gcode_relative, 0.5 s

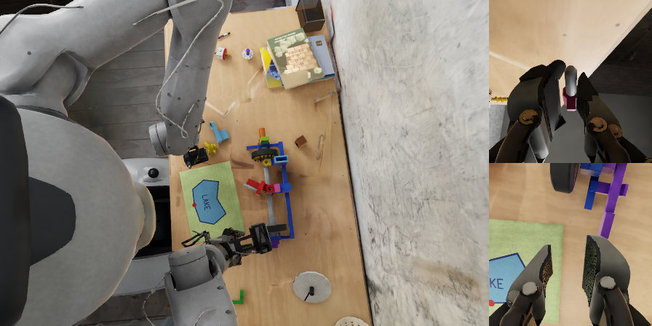R 300 -82 97, 45 18 -88, 18 -98 -10, 26. L 145 288 65, -9 43 -90, -97 -22 -1, 8. Camera 310 -26 949, 2 19 -98, 99 -10 0

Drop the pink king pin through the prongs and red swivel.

T1 G91 G1 X-82.6 Y91.2 Z11.0 A14.6 B-11.8 C28.9 S40.1
T2 G91 G1 X21.4 Y-33.5 Z33.3 A4.0 B-5.6 C35.6 S0.0
